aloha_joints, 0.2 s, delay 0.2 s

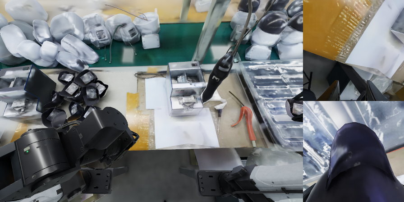R joints -51 107 95 -84 -14 64, 234 -488 147, 13 22 -97, -90 44 -1, 79. L joints -54 52 40 -49 2 -94, 129 71 129, 26 -42 -87, 57 -67 48, 29. Camera 63 2 543, 44 2 -90, 1 -100 -2
[-0.944, 0.913, 0.707, -0.854, 0.040, -1.638, 0.30, -0.896, 1.861, 1.654, -1.461, -0.238, 1.120, 0.81]

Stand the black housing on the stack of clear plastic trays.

[-0.944, 0.913, 0.707, -0.854, 0.040, -1.638, 0.30, -0.934, 2.099, 1.960, -1.534, -0.272, 1.177, 0.75]
